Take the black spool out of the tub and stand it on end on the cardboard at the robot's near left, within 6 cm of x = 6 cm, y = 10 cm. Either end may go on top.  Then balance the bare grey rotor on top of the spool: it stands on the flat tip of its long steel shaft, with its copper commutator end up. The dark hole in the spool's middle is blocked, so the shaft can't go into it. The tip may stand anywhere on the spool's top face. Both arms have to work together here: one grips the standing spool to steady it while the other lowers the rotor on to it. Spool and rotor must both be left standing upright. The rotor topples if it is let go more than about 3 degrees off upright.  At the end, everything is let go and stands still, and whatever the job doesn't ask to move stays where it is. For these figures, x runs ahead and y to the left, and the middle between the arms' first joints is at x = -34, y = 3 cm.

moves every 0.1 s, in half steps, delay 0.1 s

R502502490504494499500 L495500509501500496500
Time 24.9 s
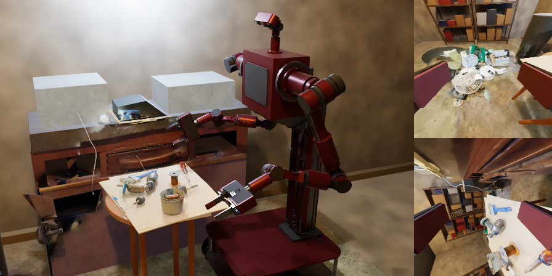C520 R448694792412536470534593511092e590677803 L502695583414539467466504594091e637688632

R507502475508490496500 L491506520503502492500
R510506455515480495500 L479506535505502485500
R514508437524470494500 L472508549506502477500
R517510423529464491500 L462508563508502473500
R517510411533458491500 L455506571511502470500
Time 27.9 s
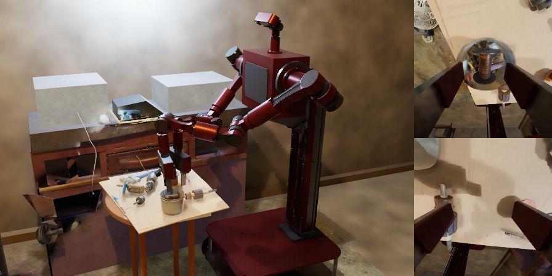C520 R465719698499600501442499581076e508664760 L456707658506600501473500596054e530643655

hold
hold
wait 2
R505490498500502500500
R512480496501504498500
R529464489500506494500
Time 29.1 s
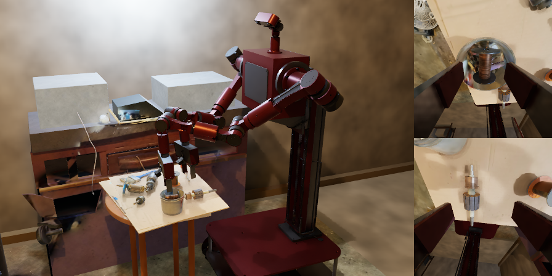C520 R480708692511599500450506586076e512661754 L456707658506600501473500596054e530643655

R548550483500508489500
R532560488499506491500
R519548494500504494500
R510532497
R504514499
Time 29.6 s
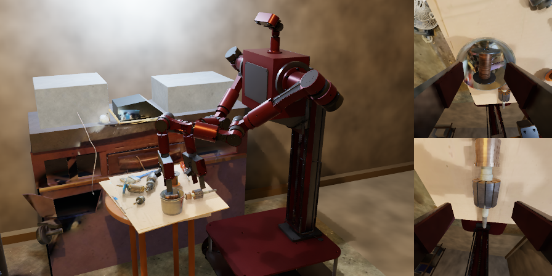C520 R490720689520598499456510589076e518663753 L456707658506600501473500596054e530643655

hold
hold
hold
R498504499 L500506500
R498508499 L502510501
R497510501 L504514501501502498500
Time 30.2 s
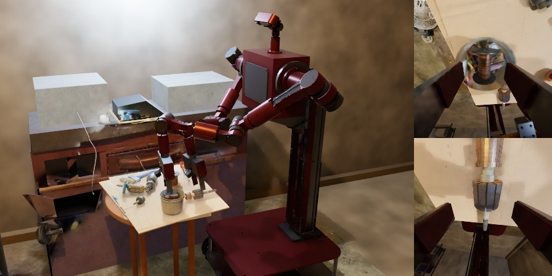C520 R490722688520598499456510589076e519663753 L456708658506600501474500596054e530644655

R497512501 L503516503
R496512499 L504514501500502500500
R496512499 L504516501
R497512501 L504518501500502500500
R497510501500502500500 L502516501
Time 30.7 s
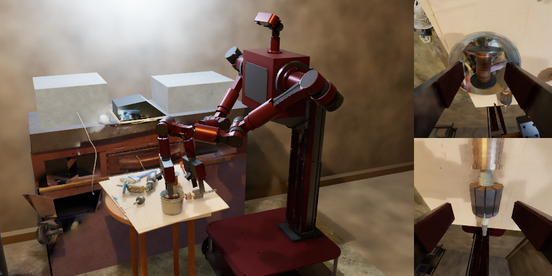C520 R490725688520598499456510589076e518663754 L457712659507600502475500597054e531645654

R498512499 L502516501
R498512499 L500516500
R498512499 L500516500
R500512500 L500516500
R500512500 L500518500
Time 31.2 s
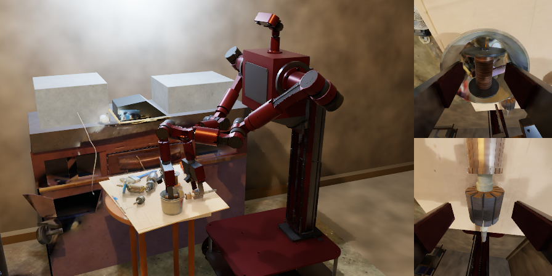C520 R489728688520598499457510590076e518663754 L458717659507600502476500597054e531646654

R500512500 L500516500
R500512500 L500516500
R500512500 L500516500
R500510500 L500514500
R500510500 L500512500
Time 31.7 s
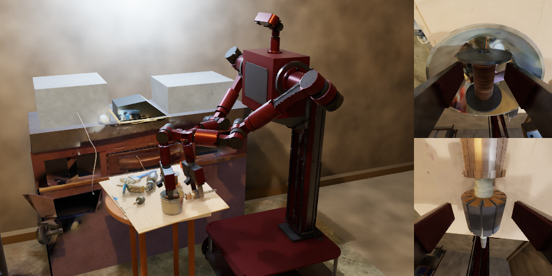C520 R489731688520598498457510590076e518663754 L458721659507600502476500597054e531646653

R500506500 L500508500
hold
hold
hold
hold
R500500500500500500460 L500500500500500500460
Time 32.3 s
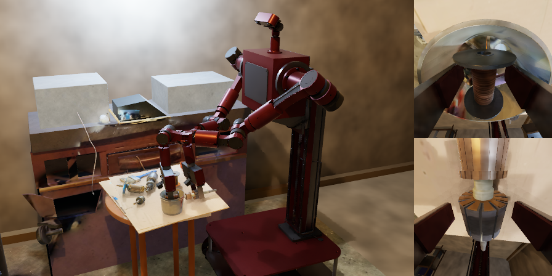C520 R489732688520598498457510590076e518663755 L458722659507600502476500597054e531646653

R502500501500500500460 L500500500500500500460
R500500500500500500460 L500500500500500500470
R500500500500500500460 L500500500500500500475
R500500500500500500460 L500500500500500500475
R500500500500500500460 L500500500500500500475
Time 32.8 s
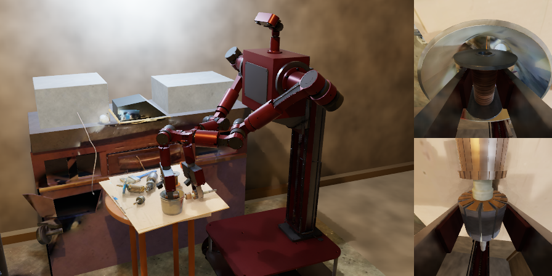C520 R489732688520598498457510590047e518664755 L458722659507600502476500597026e531646653

R500492500 L500490500
R500482500 L500478500
R500468500499500504490 L501460498501502503490
R500454500495498507490 L503444499501502504490
R501442498491496512490 L510438497502504513490
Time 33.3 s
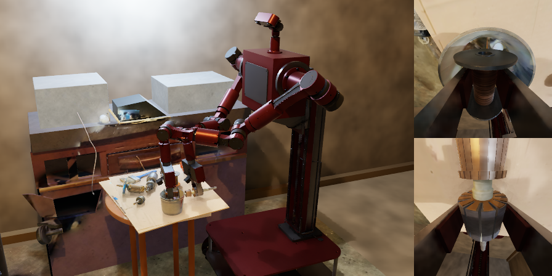C520 R489727689518598498457510590047e519665755 L458716659506600502476499597026e533648654

R499438497488496517490 L512436496503508522490
R501440498481494523490 L526454492503512533490
R501444498477494528490 L533466491504514542490
R500450500478494530490 L544484490506514543490
R500452500478492530490 L544492490505514544490
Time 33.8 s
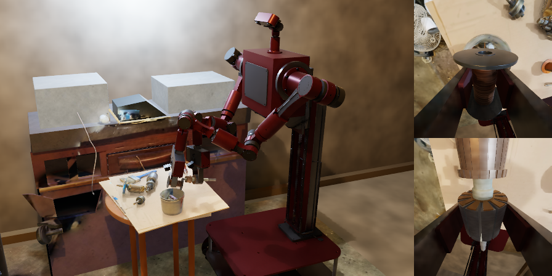C520 R489711688498598483450514586047e528671761 L463702657476597506488491599026e550664660

R499454497477492530490 L544498495505514546490
R499456497477492530490 L545500499505516546490
R499462497478492530490 L545504505505516544490
R499464496477492530490 L547506511505514544490
R499468496477494528490 L545512516503514544490
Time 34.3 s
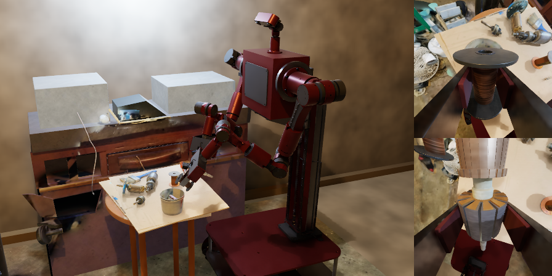C520 R488699687473588461439516578047e537680772 L473700656438577516508486599026e584684658

R499470496478494530490 L539514522505516546490
R501472492478492530490 L540528531506516543490
R501472492477492530490 L536532536505516544490
R499476491477492528490 L532540541505516546490
R500480487478492530490 L529548542505516546490
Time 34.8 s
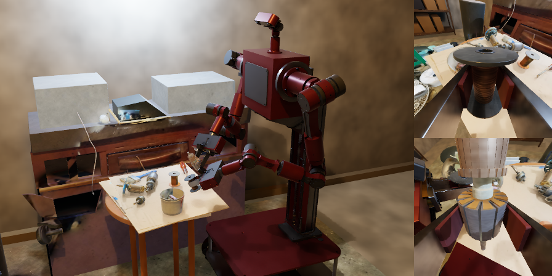C520 R488691684454567442429513570047e542687788 L482704664414542530528490595026e620690646

R502480484478494530490 L529560544504514542490
R502484484477494530490 L523564542505512538490
R505490481477492530490 L516560533504510529490
R506494479478492530490 L512560521500508519490
R500502481482494527490 L506544513498504510490
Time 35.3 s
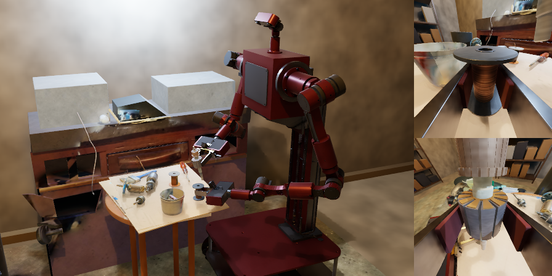C520 R488687679444538427422506563047e545691803 L488720675410510541542499591026e628690623

R503508480483494524490 L502530505
R504512484488494517490 L499514502
R503514491491496512490 L500504500
R502510494495498507490
R501508496
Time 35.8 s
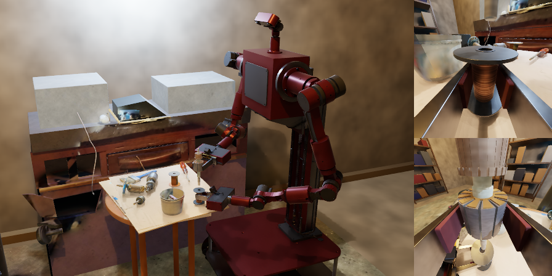C520 R489689675443519420419499558047e548692809 L488725676410508542543501590026e624690620

hold
hold
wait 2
R500502500 L500502500501500498504
R500504500 L499504502
R502506501 L500506500501500498506
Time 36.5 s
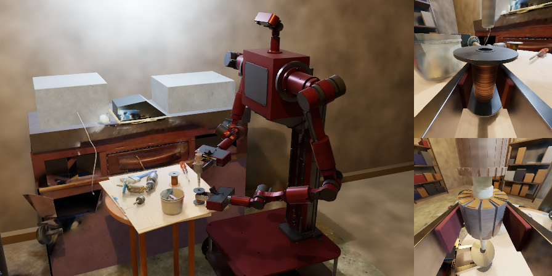C520 R489690674443518420419499558047e548692809 L488726676410508542543500590027e624690620

R500506500 L500506500
R500506500 L500506500
L500506500
R500504500 L500504500
R500506500 L500506500
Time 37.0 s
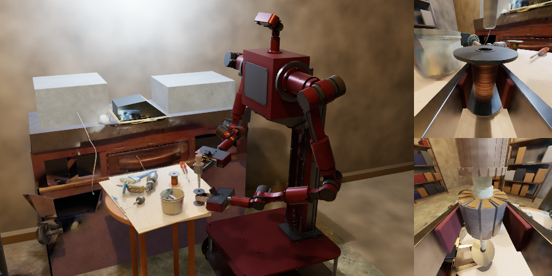C520 R489692675443518420419499558047e549692810 L488727676410509542543500590027e623691620

R500506500 L500506500
R500506500 L500506500
R500506500 L500508500
R500500500 L500500500
R500500500 L500500500
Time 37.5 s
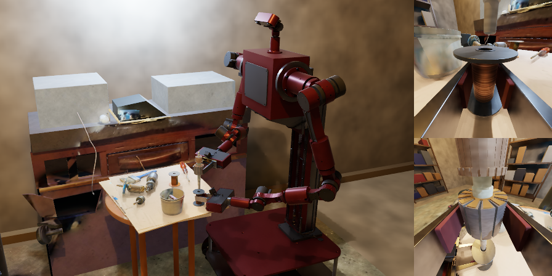C520 R489693675443518420419499558047e550692810 L488727676410508542542500591027e623691620

hold
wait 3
R500504500
R500506500
R500506500
R500506500
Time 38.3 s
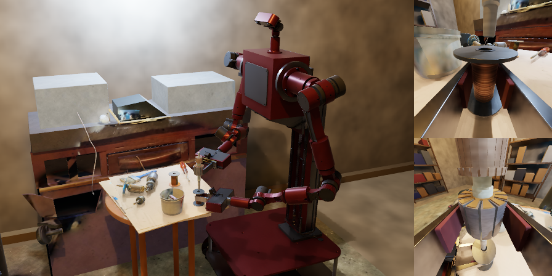C520 R489694675443518420419499558047e550692810 L488727677410508542543500590027e623691620

R500506500
R500506500
hold
R500504500
R500506500
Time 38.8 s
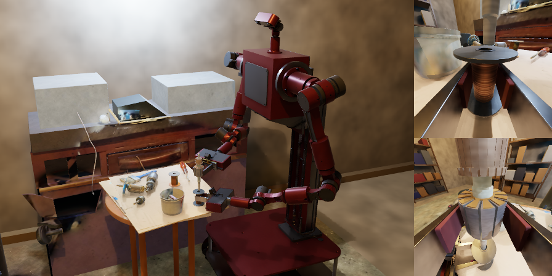C520 R489695675443518420419499558047e551692810 L488727677410508542543500590027e623691620

R500506500
R500506500
R500506500
R500506500
R500506500
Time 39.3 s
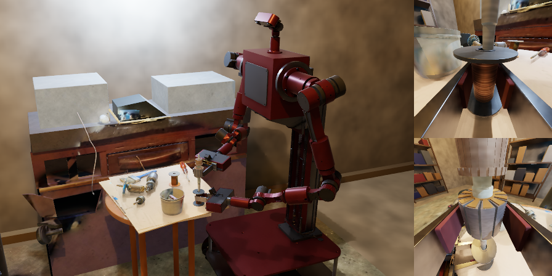C520 R489696674443518420418499558047e551692810 L488727677410508542543500590027e623691620

R500508500
R500508500
R500500500
R500500500
hold
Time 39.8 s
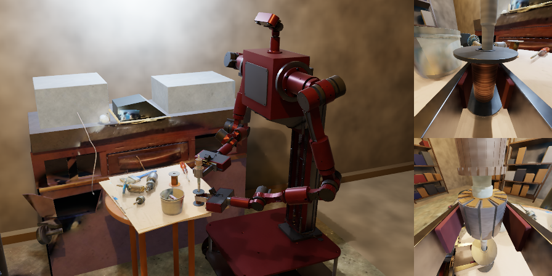C520 R489696674443517420418499558047e552691810 L488727677410508542543500590027e623691620

hold
R500502500500500500535
R500502500500500500535
R500500500500500500523
hold
hold
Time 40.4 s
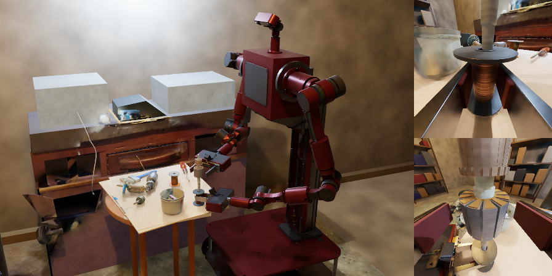C520 R489696674443517420418499558081e552691810 L488727677410508542543500590027e623691620

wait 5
R504498506 L500500500500500500514
R509494512 L500500500500500500506
R516490525 L500500500499500502513
R524486534 L500500500499500502514
R527486537 L501498498500500500517
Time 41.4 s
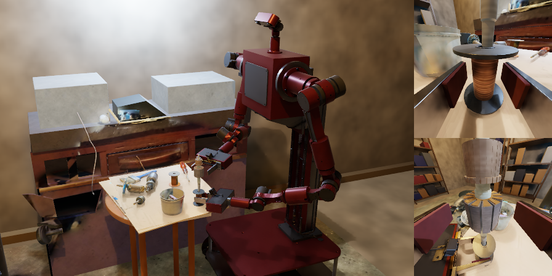C520 R491694678443517420419499558081e554691813 L488728676410508542543500591047e623691620

R527486537 L503500499500500500513
R521488531 L513500494
R516490525 L523498489
R510496514 L538498482
R505500504 L549496477
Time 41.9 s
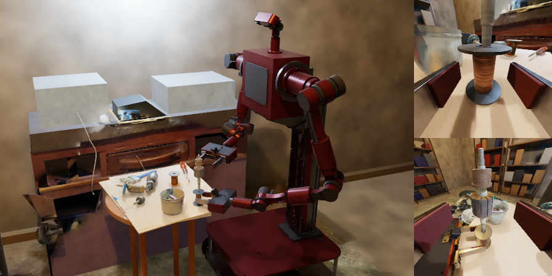C520 R497691686443517420419499558081e558691821 L491728675410508543543500590063e626690618

L548492479
L545488480
L533488484
L520490492
L510494497
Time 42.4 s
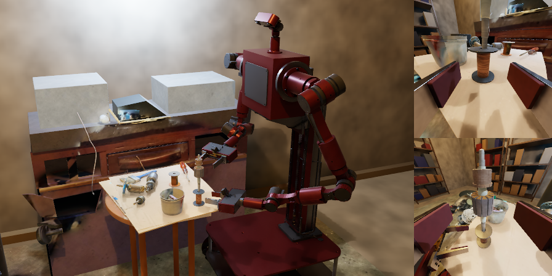C520 R497691686443517420419499558081e559691821 L502725670410508543543500590063e636687614

hold
hold
hold
hold
hold
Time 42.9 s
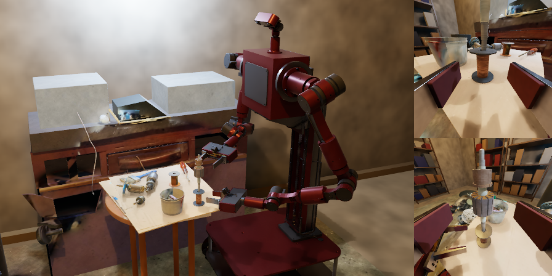C520 R497691686443517420419499558081e559691821 L503724670410508543543500590063e637687614

hold
hold
hold
hold
hold
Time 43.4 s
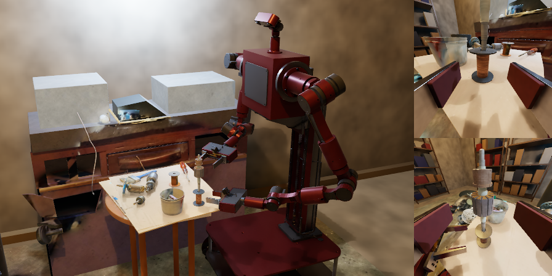C520 R497691686443517420419499558081e559691821 L503724670410508543543500590063e637687614

hold
hold
hold
